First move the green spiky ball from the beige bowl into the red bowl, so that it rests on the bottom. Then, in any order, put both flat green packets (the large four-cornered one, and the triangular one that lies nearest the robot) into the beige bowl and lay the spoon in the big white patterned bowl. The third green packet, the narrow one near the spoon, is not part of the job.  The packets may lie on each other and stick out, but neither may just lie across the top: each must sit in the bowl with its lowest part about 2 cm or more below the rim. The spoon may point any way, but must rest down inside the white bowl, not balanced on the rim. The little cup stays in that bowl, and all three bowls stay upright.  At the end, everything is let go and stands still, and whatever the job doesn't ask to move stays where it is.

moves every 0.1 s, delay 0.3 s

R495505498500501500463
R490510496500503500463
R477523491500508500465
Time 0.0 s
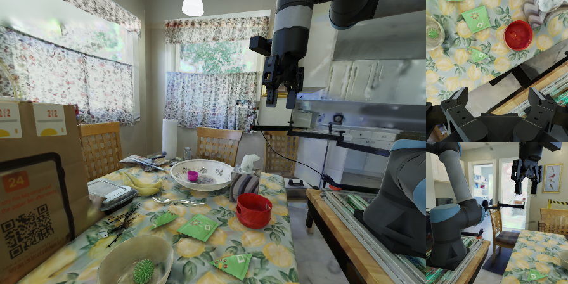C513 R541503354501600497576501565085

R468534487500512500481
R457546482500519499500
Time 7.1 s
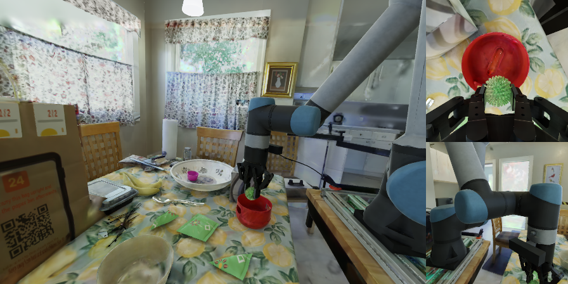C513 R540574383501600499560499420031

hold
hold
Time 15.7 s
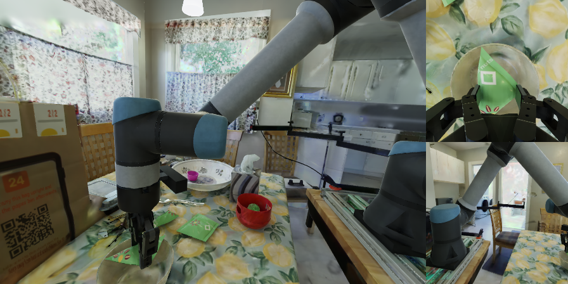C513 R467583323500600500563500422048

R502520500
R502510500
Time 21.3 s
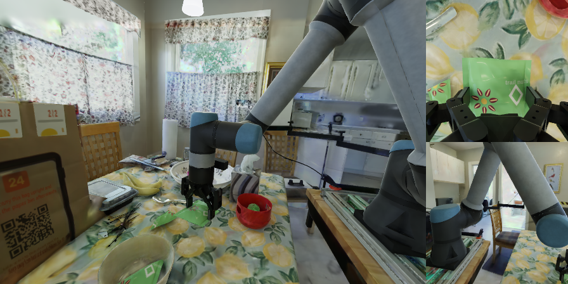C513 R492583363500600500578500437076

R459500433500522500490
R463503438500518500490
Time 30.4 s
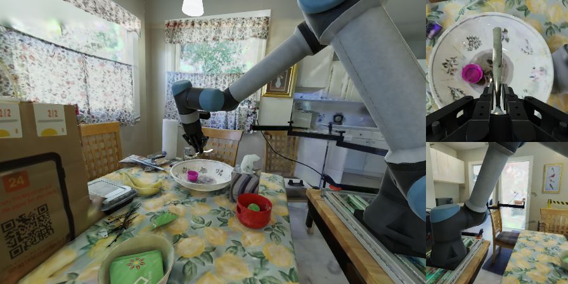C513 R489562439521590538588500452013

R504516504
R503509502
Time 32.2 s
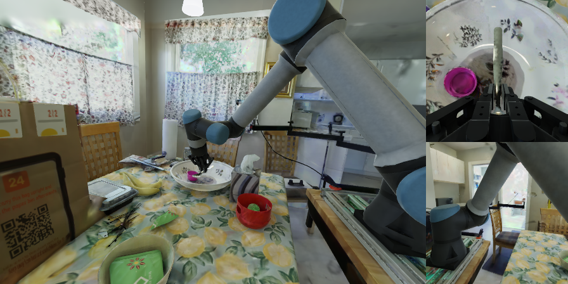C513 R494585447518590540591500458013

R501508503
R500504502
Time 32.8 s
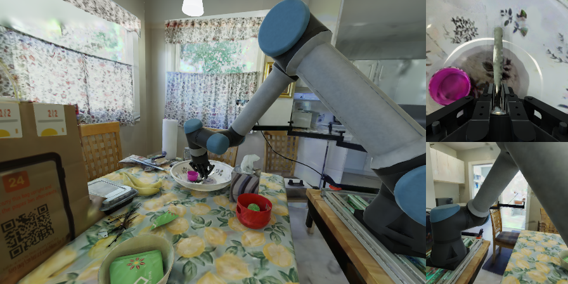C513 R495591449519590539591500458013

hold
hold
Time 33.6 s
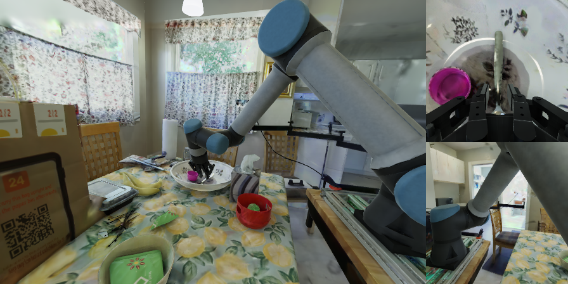C513 R495590448519590539591499458028

R493444467501500500540
R495449461501500500540
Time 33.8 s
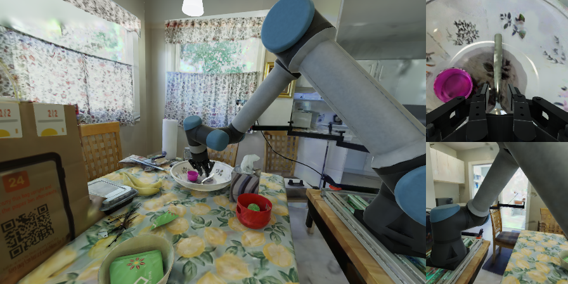C513 R494584447519590539591499458028

R497458462501500500540
R499473471500500500530
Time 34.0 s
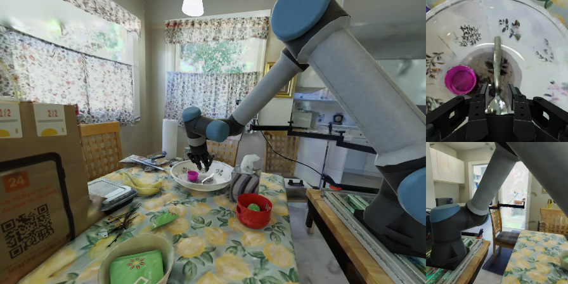C513 R493574442519590539591500457043

R499482479500500500517
R499491489
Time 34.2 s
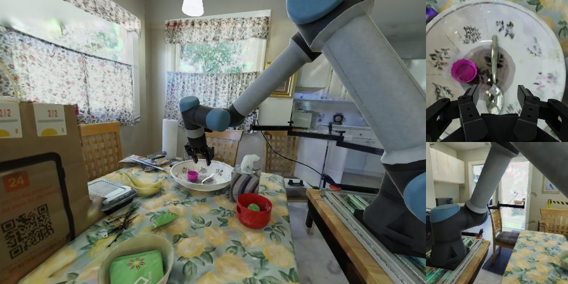C513 R492567435519590539590500457069

R500495494
R500497498
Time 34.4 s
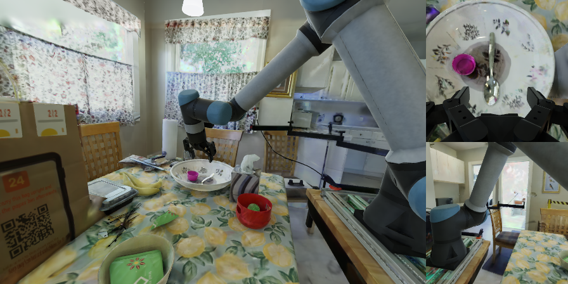C513 R492563431519590539590499457085

R500497498
R500497499
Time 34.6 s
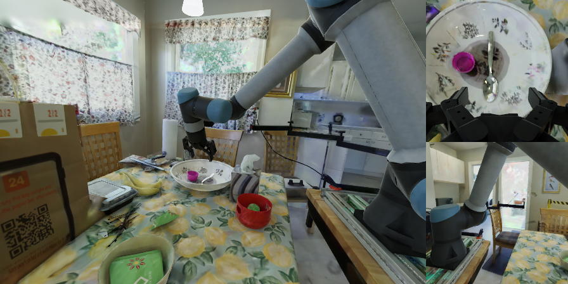C513 R491563430519590539590500457085

R500497499
R500498499
hold
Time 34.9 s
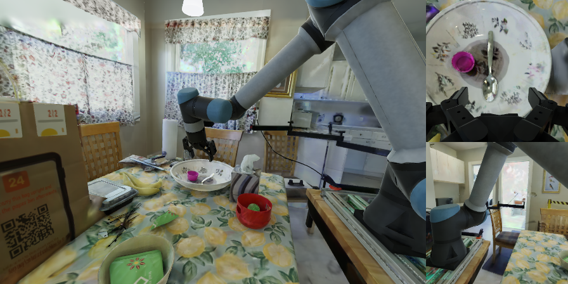C513 R492562430519590539590500457085

hold
hold
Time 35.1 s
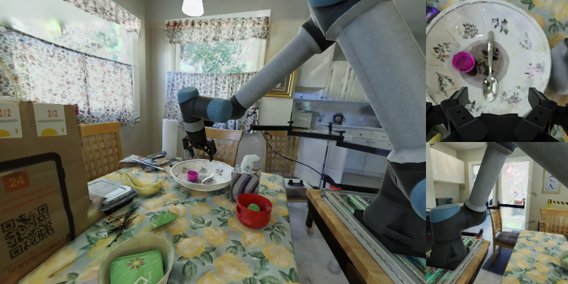C513 R492562430519590539590500457085

hold
hold
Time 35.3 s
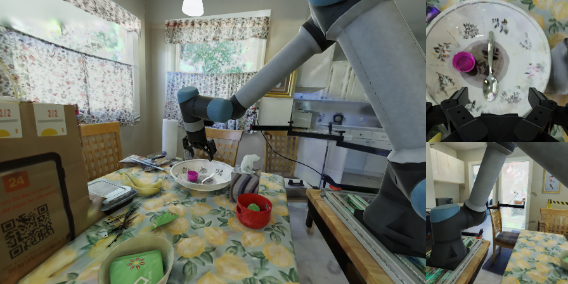C513 R491562430519590539590500457085

hold
hold
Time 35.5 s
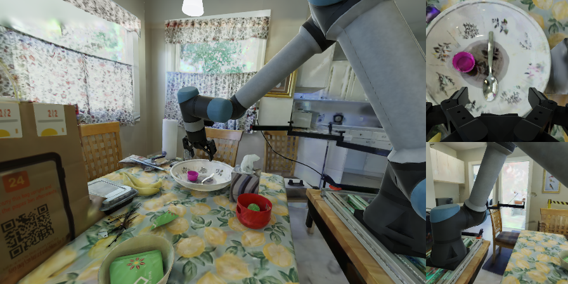C513 R492562430519590539590500457085

hold
hold
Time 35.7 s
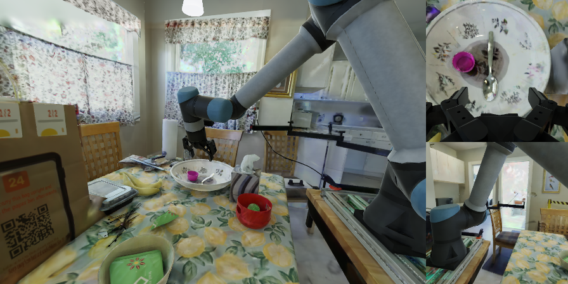C513 R492562430519590539590500457085

hold
hold
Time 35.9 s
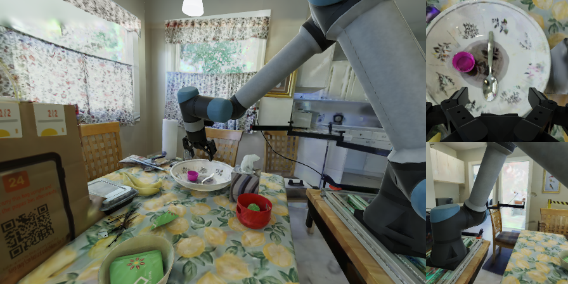C513 R492562430519590539590500457085

hold
hold
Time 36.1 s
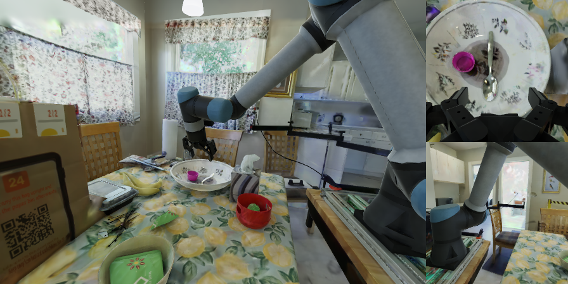C513 R492562430519590539590500457085

hold
hold
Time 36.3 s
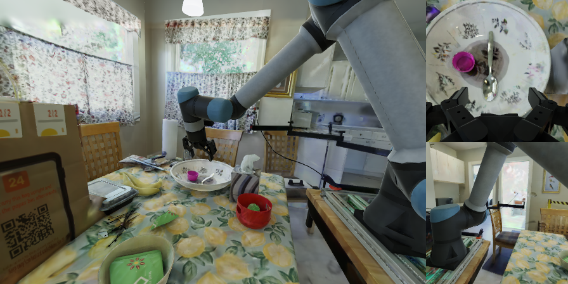C513 R492562430519590539590500457085

done
